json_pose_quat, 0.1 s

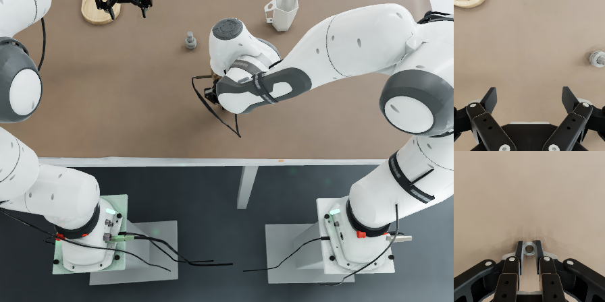R 328 -11 13, 0 0 -100, 8 -100 0, 18. L 534 275 166, 0 0 -100, 7 -100 0, 87. Camera -219 6 985, 37 -2 -93, 0 -100 2
{"right": {"position": [0.328, -0.011, 0.013], "rotation": [0.002, 0.999, 0.038, 0.000], "gripper": 0.018}, "left": {"position": [0.534, 0.275, 0.166], "rotation": [0.002, -0.999, -0.037, 0.002], "gripper": 0.087}}

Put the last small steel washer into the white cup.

{"right": {"position": [0.328, -0.014, 0.033], "gripper": 0.000}, "left": {"gripper": 0.088}}
